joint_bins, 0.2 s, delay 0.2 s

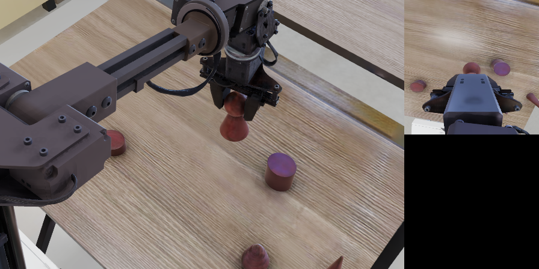R joints 3 13 1 2 73 -9, 353 18 124, 3 2 -100, 18 -98 -1, 30. Camera 31 -188 586, 45 37 -81, 63 -78 0

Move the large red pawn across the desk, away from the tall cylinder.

142 134 120 127 130 135 0
